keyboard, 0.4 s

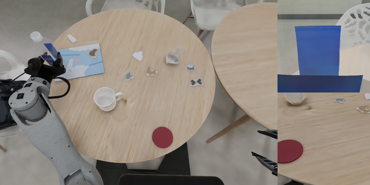R 383 544 71, -75 45 48, 55 3 83, 82. L -364 559 431, -5 23 97, 100 1 4, 57. Camera 759, 0 91 41, 100 0 0

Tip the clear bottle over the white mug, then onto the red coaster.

L> d54 r5 s29 i7 e24 j13 x41
